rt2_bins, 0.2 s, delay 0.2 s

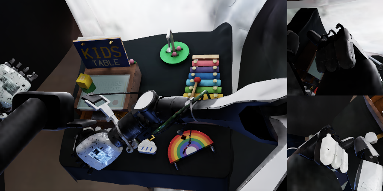R 300 149 31, 41 50 -76, 77 -64 0, 0, tips 14 80 70, 13 55 73, 17 73 10, 36 72 1, 51 71 -11. L 412 369 142, 38 -2 -92, 80 -48 35, 17, tips 39 -92 72, 37 -48 74, 22 -73 14, 35 -72 0, 48 -70 -14. Camera -5 -194 724, 53 26 -80, 14 -97 -22

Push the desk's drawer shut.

0 136 128 128 128 128 128 255 128 128 128 128 128 128 128 128 128 128 128 128 128 128 128 128 128 128 128 128 128 196 128 128 128 128 128 128 128 128 128 128 128 128 128 128 128
